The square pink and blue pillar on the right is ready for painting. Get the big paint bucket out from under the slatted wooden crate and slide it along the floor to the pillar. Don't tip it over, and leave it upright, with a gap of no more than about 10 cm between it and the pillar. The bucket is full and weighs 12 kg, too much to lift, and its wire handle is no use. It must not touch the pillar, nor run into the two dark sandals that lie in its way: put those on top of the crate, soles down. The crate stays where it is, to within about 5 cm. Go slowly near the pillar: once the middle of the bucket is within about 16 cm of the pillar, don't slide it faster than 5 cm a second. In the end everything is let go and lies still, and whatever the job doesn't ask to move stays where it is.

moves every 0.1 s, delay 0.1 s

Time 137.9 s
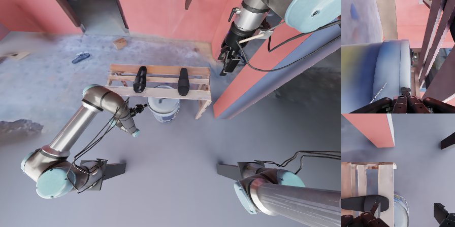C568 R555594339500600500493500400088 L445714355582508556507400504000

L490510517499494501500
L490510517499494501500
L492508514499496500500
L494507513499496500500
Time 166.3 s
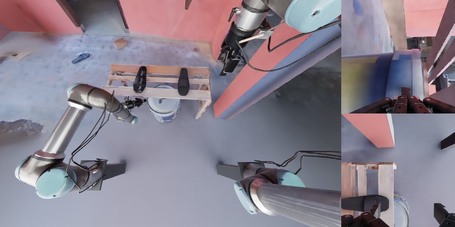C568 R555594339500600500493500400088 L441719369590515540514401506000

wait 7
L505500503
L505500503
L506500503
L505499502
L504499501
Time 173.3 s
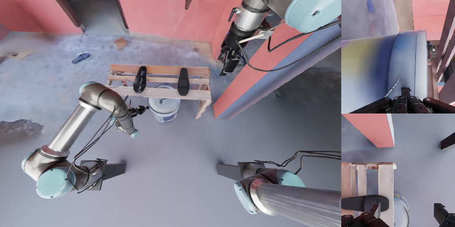C568 R555594339500600500493500400088 L448719351584526548522403513000

L499500500
L498500499
L498499499
L498499499
L497498498
L497498498
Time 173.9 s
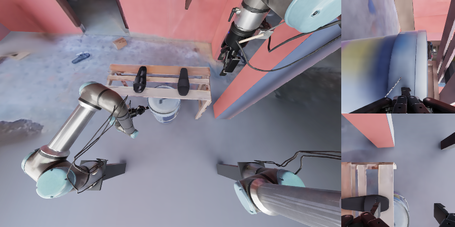C568 R555594339500600500493500400088 L448720351584526548522403513000

L497498499
L497499499
L498499500
hold
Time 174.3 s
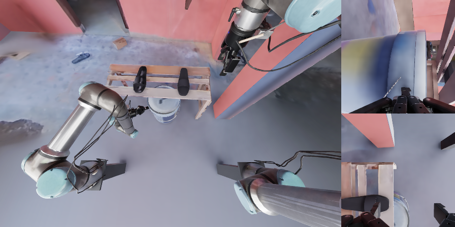C568 R555594339500600500493500400088 L447719350584526548522403513000

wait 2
L495499503501499499500
L491500506501498498500
L488500511502497498500
L487502515502496497500
L487502518502496497500
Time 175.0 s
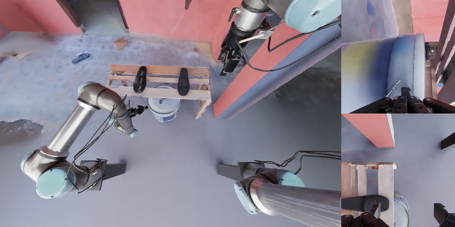C568 R555594339500600500493500400088 L445719352583524550521403512000

L487502519502495497500
L487502520502495497500
L490502516502496498500
L492502518502496498500
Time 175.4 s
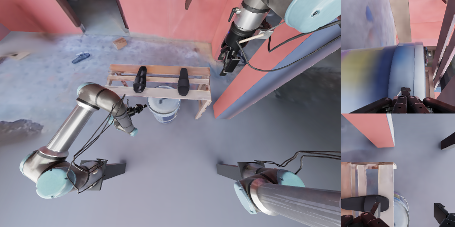C568 R555594339500600500493500400088 L442719356582521553518402511000

L494502519502496497500
L495502521502496497500
L495502523502495497500
L496502524502495497500
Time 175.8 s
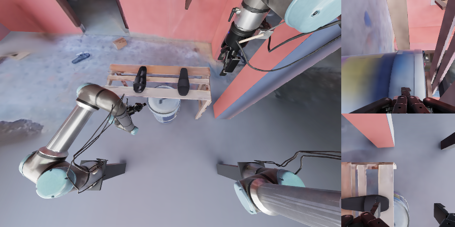C568 R555594339500600500493500400088 L440720360581518556516402510000

L496502525502495497500
L496502525502495497500
L497502520501496497500
L499503520501496497500
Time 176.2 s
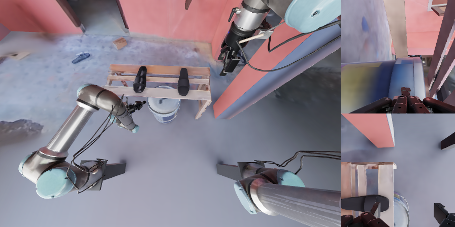C568 R555594339500600500493500400088 L439720366579515560513401508000

L501503520501496498500
L502503521501496498500
L502502522501496498500
L503502521501496498500
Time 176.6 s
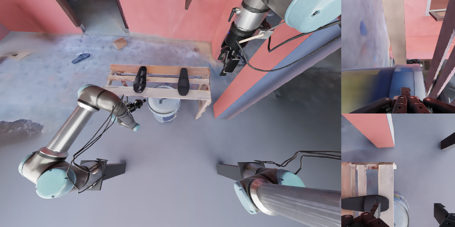C568 R555594339500600500493500400088 L439720371577513562511401507000

L503502519501497498500
L503502518501497498500
L503502516501497498500
L503502514501497498500
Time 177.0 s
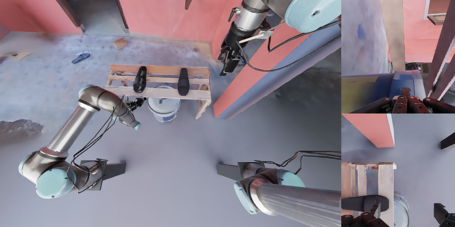C568 R555594339500600500493500400088 L440720376575511565509401506000

L503502510
L503502509
L504502508501499499500
L504502508501499499500
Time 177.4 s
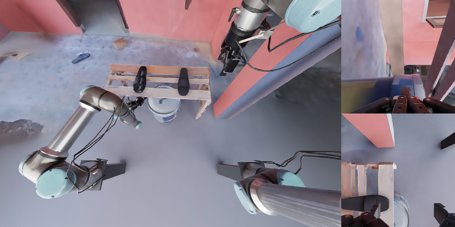C568 R555594339500600500493500400088 L440720379574509566507400506000

L504502508
L504502508500498499500
L504502507
L504502506
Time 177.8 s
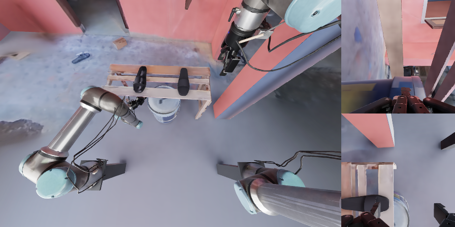C568 R555594339500600500493500400088 L441720381574508567507400505000

L503502506
L503502505500499499500
L503502505
L503502504
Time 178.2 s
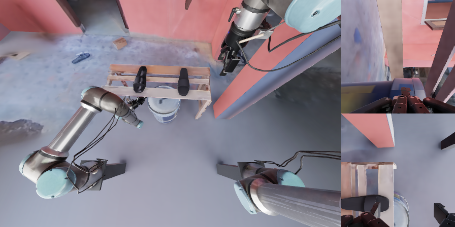C568 R555594339500600500493500400088 L441721382573508568506400505000

L503501504
L503501504
L503501503500499499500
L504501502
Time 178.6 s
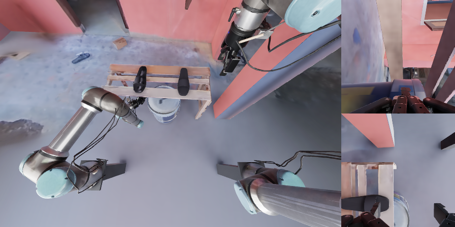C568 R555594339500600500493500400088 L442721383573507568505400504000

L504502501
L505501500
L504501500
L504501499
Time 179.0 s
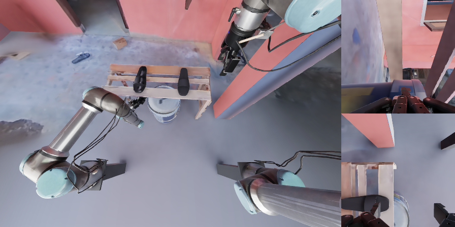C568 R555594339500600500493500400088 L443721383572507569505400504000

L504501499
L503501499
L502501499
L502501499
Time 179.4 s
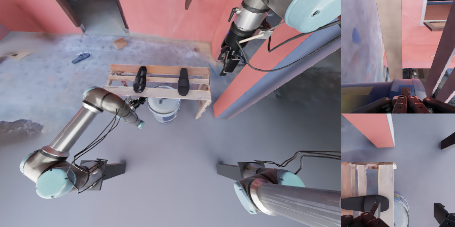C568 R555594339500600500493500400088 L443721383572506569505400504000

L501501500
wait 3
L501500500
L503500500
L504499500
L505499500
L506498500
L506497501
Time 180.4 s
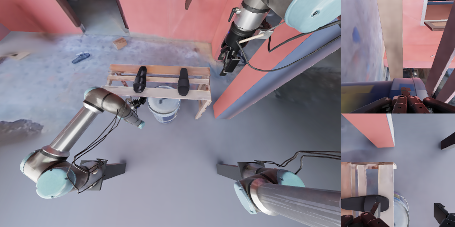C568 R555594339500600500493500400088 L444721383572507569505400505000

L506496500
L507495500
L508494499
L509493498
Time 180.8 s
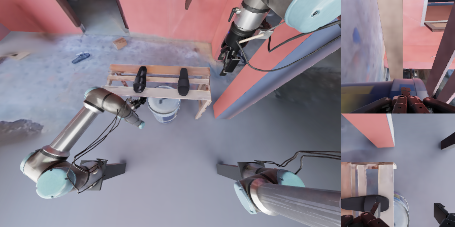C568 R555594339500600500493500400088 L445721383571507570505400505000

L510493498
L510492497
L510492496
L509491494
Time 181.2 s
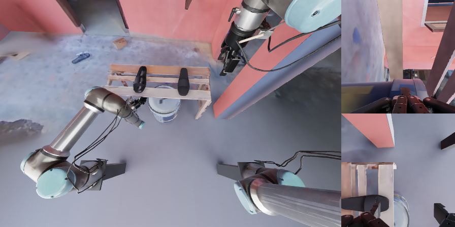C568 R555594339500600500493500400088 L445721384571507570505400505000

L509491491501500500500
L508491489
L507491487501499500500
L505491485501498500500
